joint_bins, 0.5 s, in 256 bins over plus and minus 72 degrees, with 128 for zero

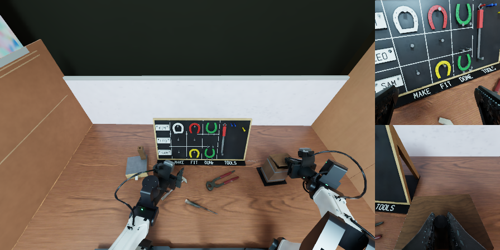R joints -38 79 44 0 -43 -21, 353 -394 201, 89 14 -43, 12 -99 -7, 15. L joints -14 57 15 29 11 1, 315 148 199, 90 -39 -20, -40 -92 0, 81. Camera -44 65 849, 69 3 -72, 2 -100 -2

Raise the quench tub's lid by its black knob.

145 155 192 53 161 120 31 128 128 128 128 128 128 223
